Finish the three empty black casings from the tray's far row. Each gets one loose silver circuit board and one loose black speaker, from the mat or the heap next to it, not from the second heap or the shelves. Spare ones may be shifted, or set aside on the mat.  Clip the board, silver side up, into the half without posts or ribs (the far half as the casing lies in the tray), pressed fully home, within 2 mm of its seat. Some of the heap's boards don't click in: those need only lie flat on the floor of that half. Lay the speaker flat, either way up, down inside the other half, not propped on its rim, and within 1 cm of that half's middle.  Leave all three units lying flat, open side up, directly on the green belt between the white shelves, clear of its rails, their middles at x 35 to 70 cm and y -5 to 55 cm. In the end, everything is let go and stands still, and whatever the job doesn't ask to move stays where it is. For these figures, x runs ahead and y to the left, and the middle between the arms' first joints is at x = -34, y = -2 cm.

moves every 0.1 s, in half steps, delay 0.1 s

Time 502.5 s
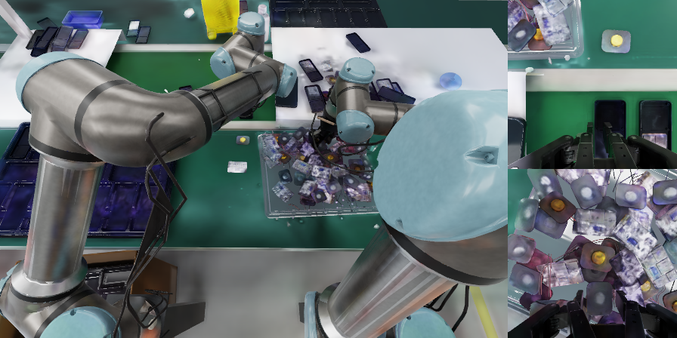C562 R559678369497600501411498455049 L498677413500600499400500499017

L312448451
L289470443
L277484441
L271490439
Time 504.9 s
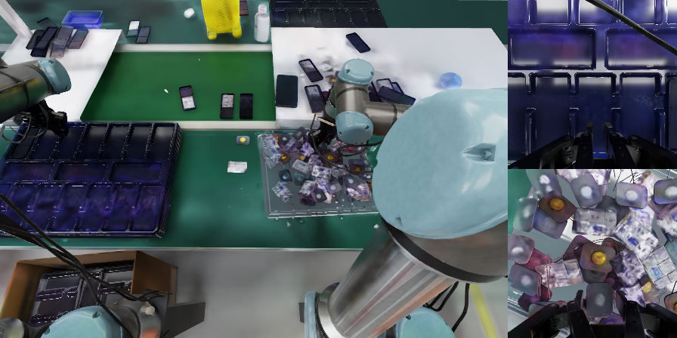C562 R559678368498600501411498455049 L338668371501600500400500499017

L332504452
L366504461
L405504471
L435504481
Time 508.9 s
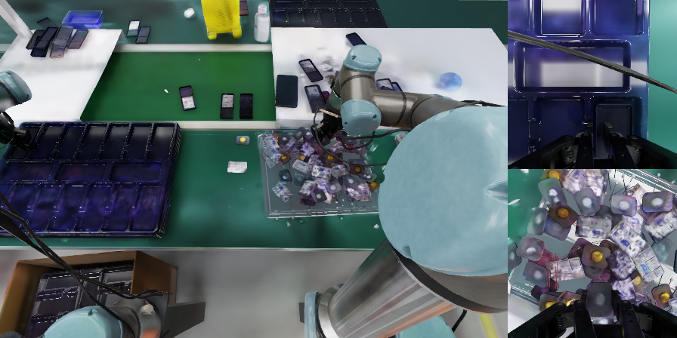C562 R559669368498600501411498455037 L309677363500600500400500499017

R393478523500508500490 L500500502
R350484533500516500490 L500500500500500500494
R318494537498520500490
R300500542498524500490 L500488500
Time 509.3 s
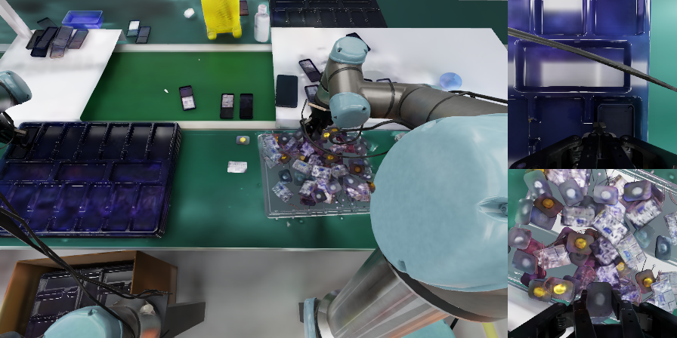C562 R548666371498600502409498458037 L309677363500600500400500499001

R290502544498528498490 L500476500
R285504551498530498490 L508452502
R285504557498534498490 L516428503
R290504574498534498490 L568430509
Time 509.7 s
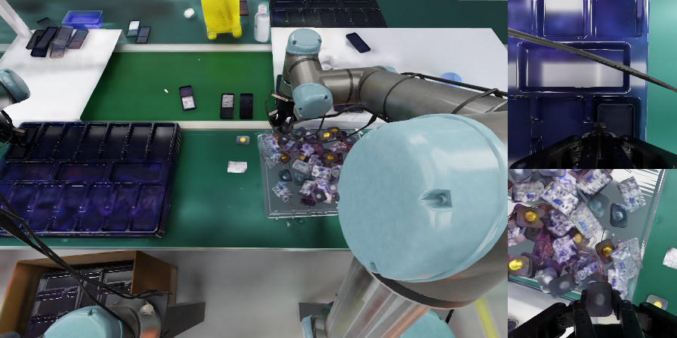C562 R523665377498600501405499469037 L309675362501600499400501499001

R295504586498534498490 L617440514
R308504607498534498490 L665460516
R320506623498534498490 L699476516
R333522634498530498490 L717486519
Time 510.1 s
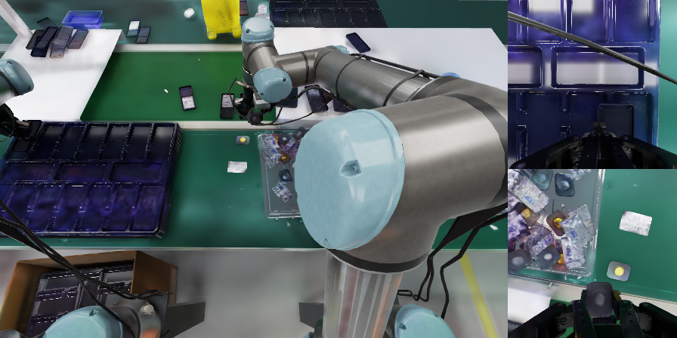C562 R499665388499600501402499483037 L321668364500600499400500499001

R343538640498528498490 L725492519
R376568616498522498490 L724496537
R408594588498518498490 L722498555
R443596555498512498490 L697498596
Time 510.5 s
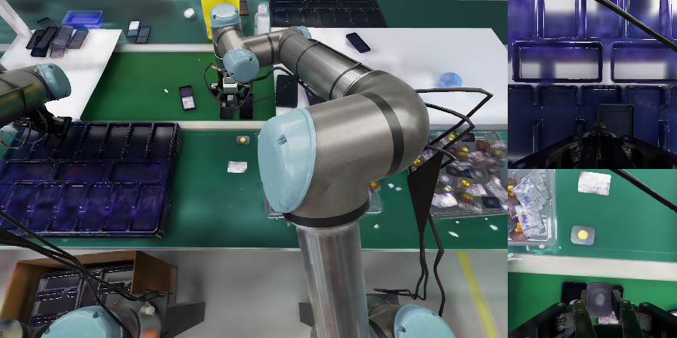C562 R482667402500600500400500493037 L344667366500600499400500499001

R466588530500508500490 L676498629
R483570515 L648498662
R492552508 L625500686
R496536502 L610514698
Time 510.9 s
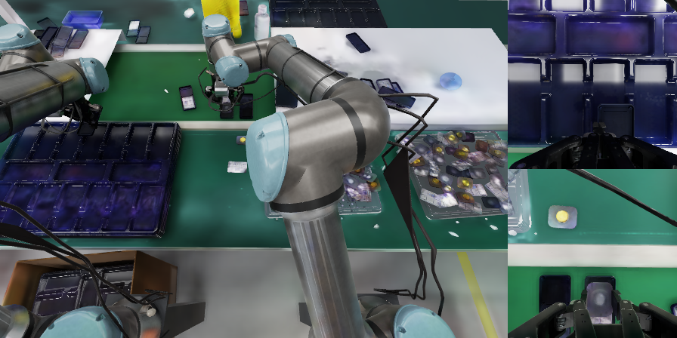C562 R475678409500600500400500498037 L367667378500600500400500499001

R498528498 L600528703
R498520498 L580562666
R500514498 L562594631
R500512498 L540598584
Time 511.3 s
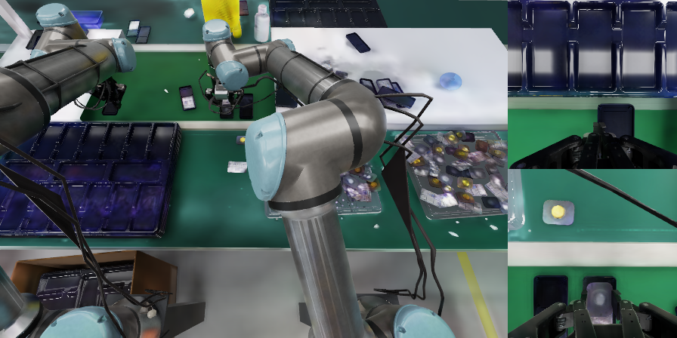C562 R475681410500600501400500499037 L381670404500600500400500499001

R500510498 L524592549
R500508496 L513572527
R500506498 L507552512
L506534506
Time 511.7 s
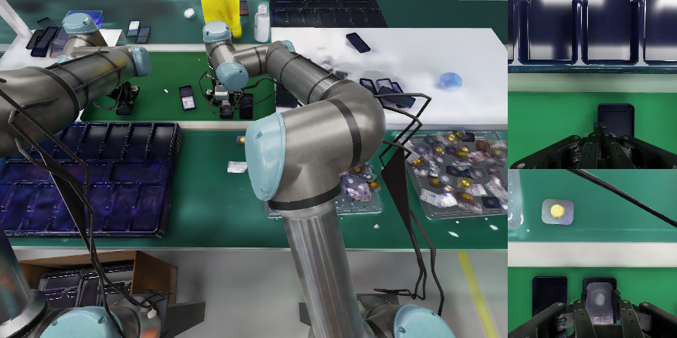C562 R475682410500600500400500499037 L384680412500600499400500499001

L504524504
L504516500
L502510500
L502506500
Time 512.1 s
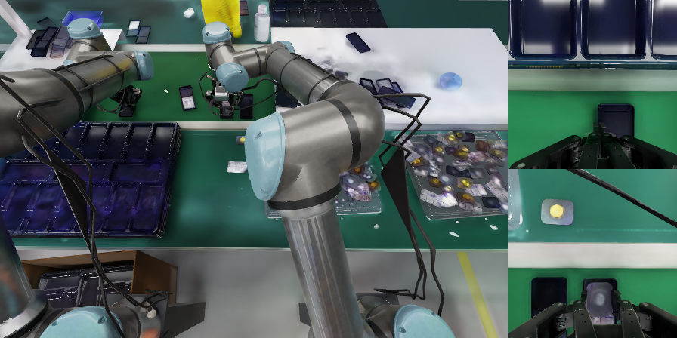C562 R475683409500600500400500499037 L384684412500600500400500499001

L502504500
hold
hold
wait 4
R500498500500500500540 L500500498500502500540
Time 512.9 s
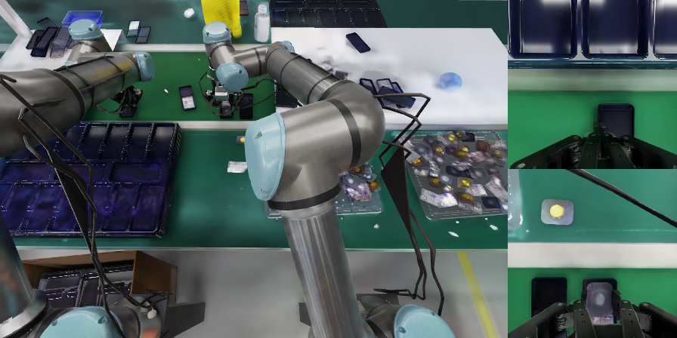C562 R475683409500600500400500499037 L385684412500600500400500499001

R500498498500500500540 L500500498500502500540
R500500498500500500540 L500498500500502500540
R500500500500500500540 L500498500500500500540
R500478500500500500537 L500476502500500500540
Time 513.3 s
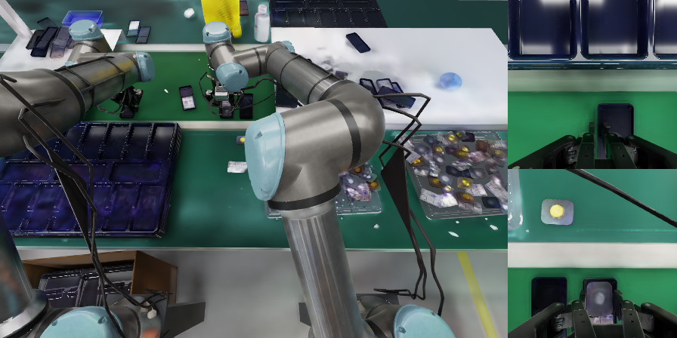C562 R475683409500600500400500499048 L385685412500600499400500500020

R500458500500500500522 L500456502500500500526
R515418483500502498508 L521416489500488500513
R530382467 L541380478502478500513
R568394427502508498500 L589394448502462500505
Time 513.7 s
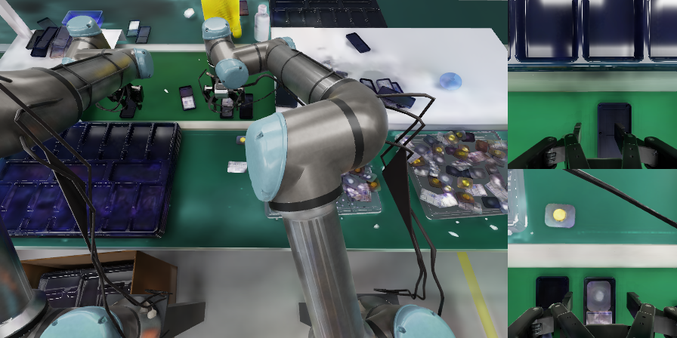C562 R475678409500600500400500499077 L385680412500600499400500499051

R604418391502510498500 L630418420500448500500
R635450365502514496500 L663448400500436500500
R654474347502516496500 L684472387500426500500
R666490342504518496500 L692484381500418500500
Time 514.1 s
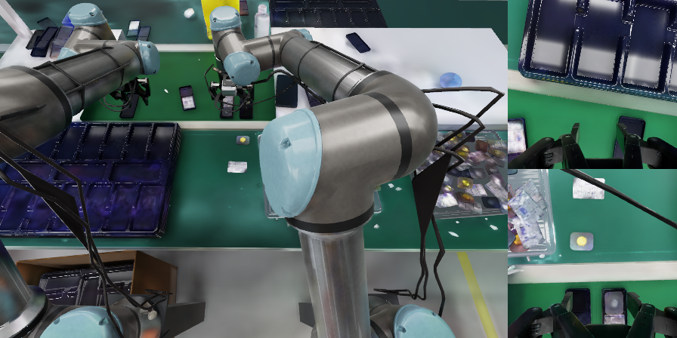C562 R485667398501600501400501503077 L399670404500600499402500479054

R674496340504520496500 L698492378500412500500
R682500345504522496500 L700496376500408500500
R688502349504522496500 L701498374500404500500
R692502353504522496500 L701498374500404502500
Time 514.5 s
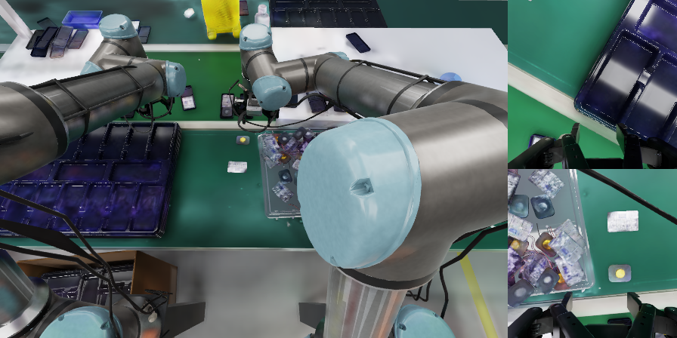C562 R506666379503600502401502511077 L423668390500600499416500446054

R693502357504520496500 L701498374500402502500
R693504359504520496500 L701498374500404502500
R693506359504518496500 L700500376502406500500
R681518371502516496500 L700506376502412500500
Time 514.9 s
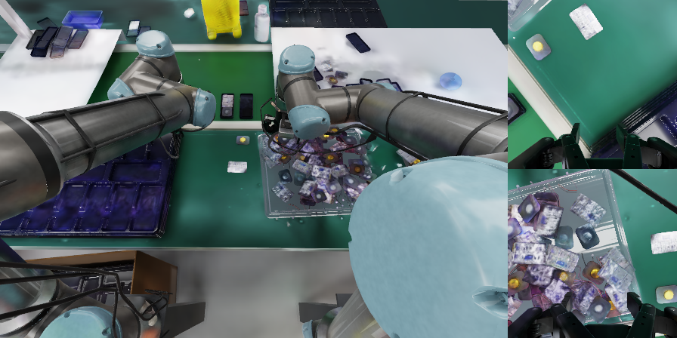C562 R529666362504600504402503520077 L448668374500600499443499418054

R666530380502514496500 L700514376502416500500
R633536404502510498500 L684530385500428500500
R602538425502508498500 L667546394500438500500
R571532449 L630550418500454500500
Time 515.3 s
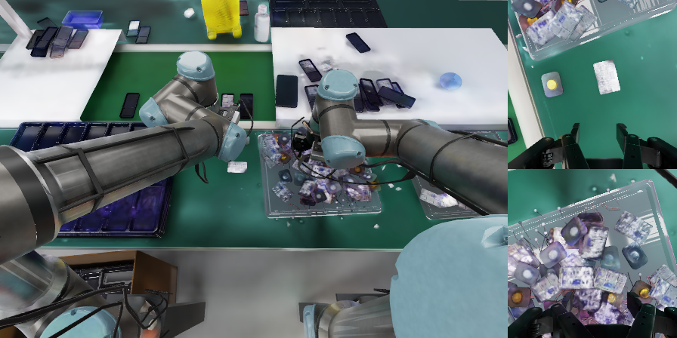C562 R549668348506600505403505525077 L472670360500600500475500403054

R548526466 L597552437500466500500
R529518479 L564544457500478500500
R519514487 L541536472500486500500
R512508493 L527524483500490500500
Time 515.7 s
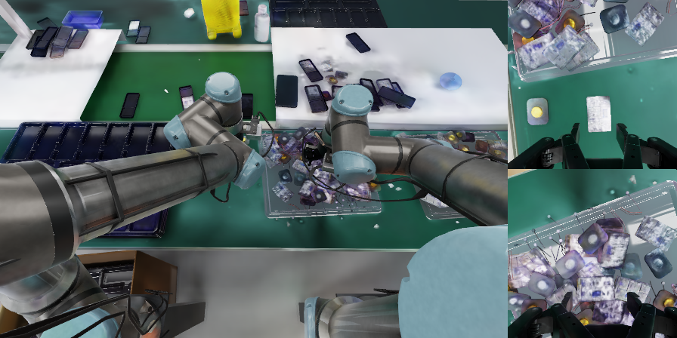C562 R556671343506600505404505527077 L485676352500600500491500400054

R506506494 L516518491
R504504498 L510510495
R502502498 L506506496
L502504498
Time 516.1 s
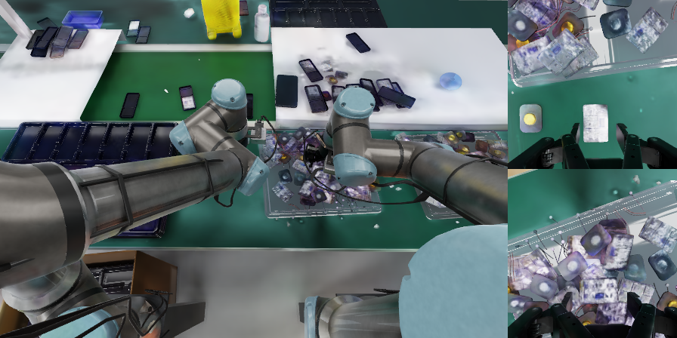C562 R557672342506600505404505527077 L487678350500600500494500400054

hold
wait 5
R500516502500494498500 L498514504
R500532504502490496500 L496528506
R500544504502488496500 L496538508
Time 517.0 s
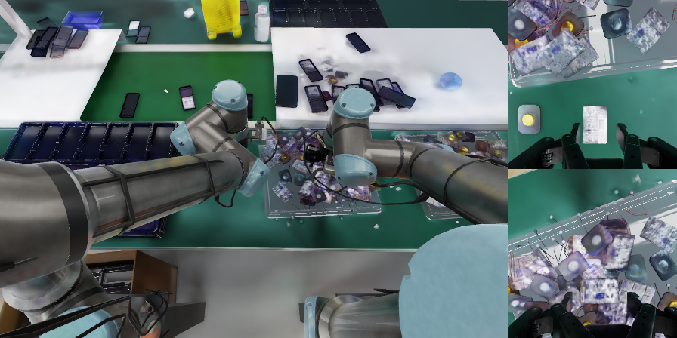C562 R557673342507600505404505527078 L488679350500600500494500400054

R500550504502488496500 L496544508
R500542504500492498500 L496538506
R500536502 L496530504
R500526502 L498522502
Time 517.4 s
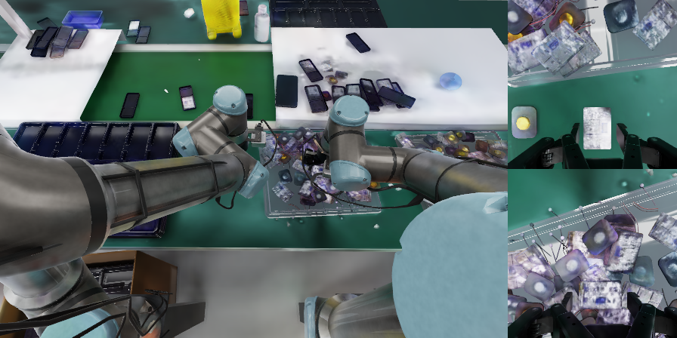C562 R557678343508599507403506522078 L487684351500600500494500400054

R500518500 L498516502
R500512500 L498510502
R500508500 L498506502
R500504500
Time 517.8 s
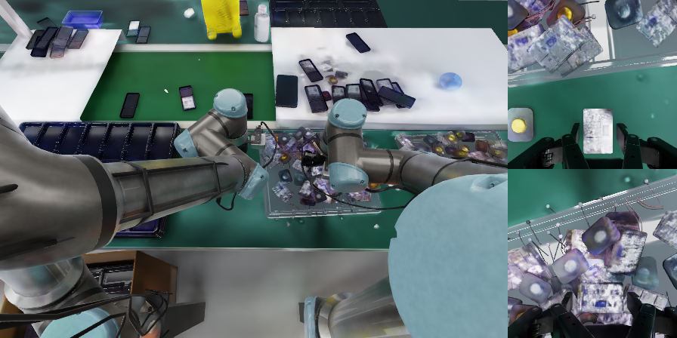C562 R558680343508599507403506522078 L487686351500600500494500400054

hold
hold
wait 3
R498500500502500500460 L500498500500498500460
R498500498502500500460 L502498500500498500460
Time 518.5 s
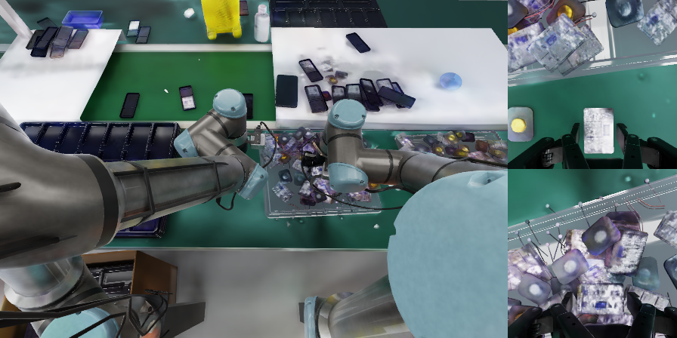C562 R558681343508599506403506522078 L487686351500600500494500400054

R498500500502500500460 L500500500500498500460
hold
R500498500500500500460 L500496498500500500460
R500498500500500500460 L500494498500500500460
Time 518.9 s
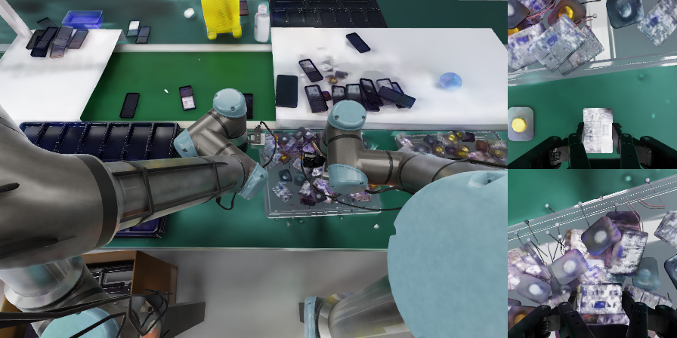C562 R557681343508599507403506522064 L487686351500600500495500400041

R500484500500500500460 L500478498500500500460
R500472500500500500460 L500464498500500500460
R500454500 L494422504500508500490
R500440502 L490386507500516500490
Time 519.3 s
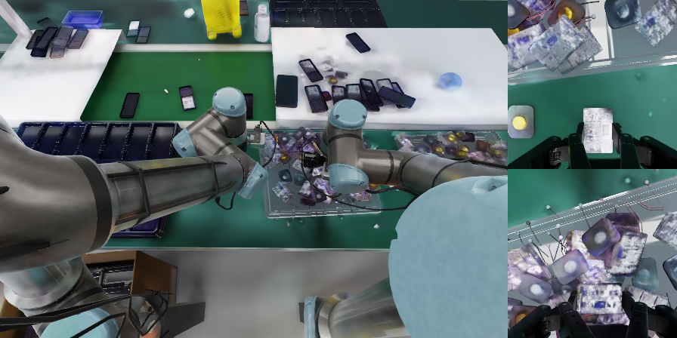C562 R557679342508599507403506522064 L487684351500600499495499400041

R500446502 L448386537502530500490
R500456502 L407396565502540500490
R500470502 L365426591502550500490
R500482502 L338452610500558500490
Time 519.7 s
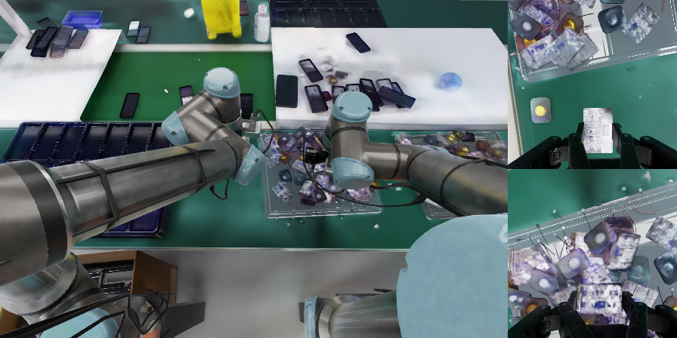C562 R557673343508599507403506522064 L481672354500600500485500401041

R500490502 L322472621500566500490
R500494502 L313486627500572500490
L309494629500578500490
L307498629500580500490
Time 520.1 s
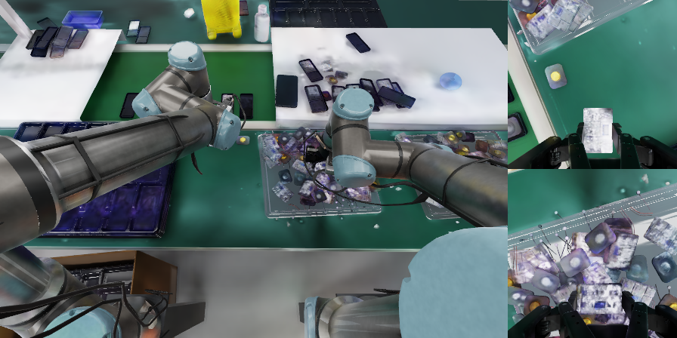C562 R557672343508599507403506522064 L461667368500600500459500409041

L307500629500584500490
L305500628500584500490
L305500628500584500490
L305500630500584500490
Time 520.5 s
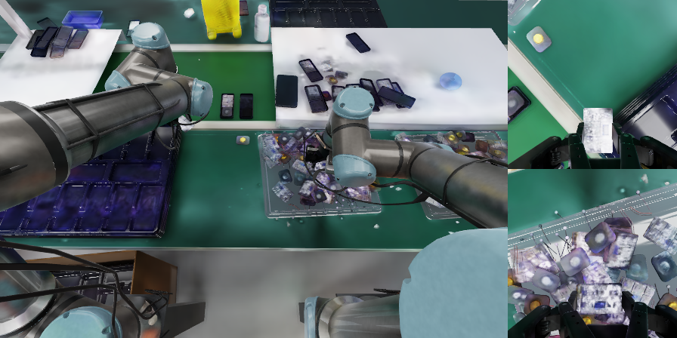C562 R557671343508599507403506522064 L438667384500600500431500428041

L305500630500584500490
L305500630500582500490
L305502628500578500490
L305502628500574500490
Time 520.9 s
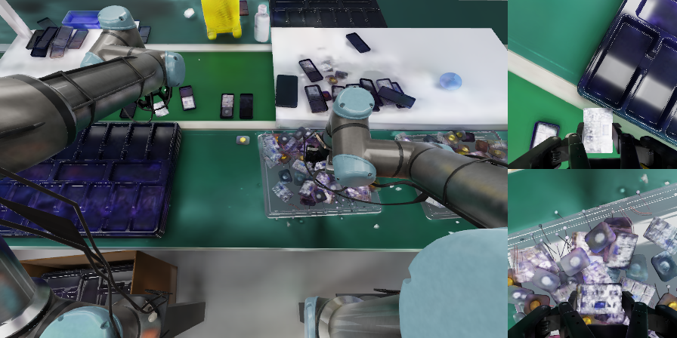C562 R557671343508599507403506522064 L415667400500600500410500456041

L307508629500568500490
L307514627500564500490
L336544608500552500490
L365572587500544500490
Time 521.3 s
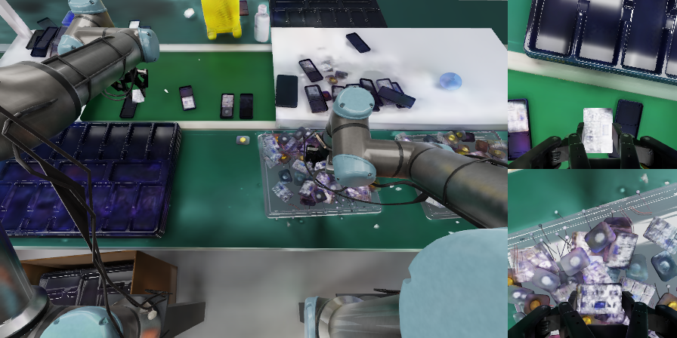C562 R557671343508599507403506522064 L392668416500600500401500484041

L409582558500530500490
L444582535500518500490
L469566520500510500490
L485550511
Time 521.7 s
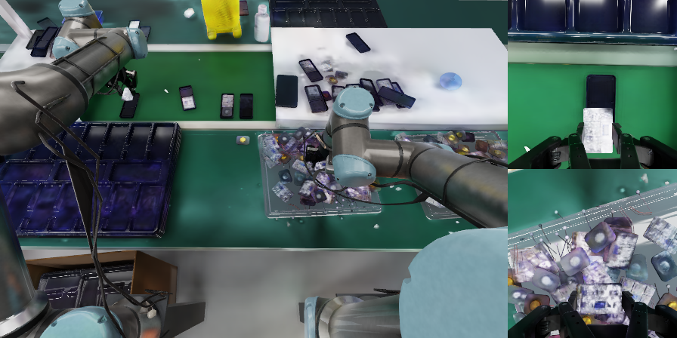C562 R557671343508599507403506522064 L379677424500600500400500498041

L494534506
L498522504
L498514502
L500508500
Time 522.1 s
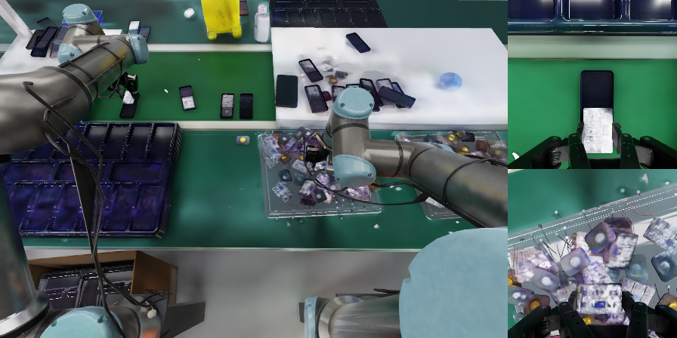C562 R557672343508599507403506522064 L378681425500600500400500499041

L500506500
L500504500
hold
hold
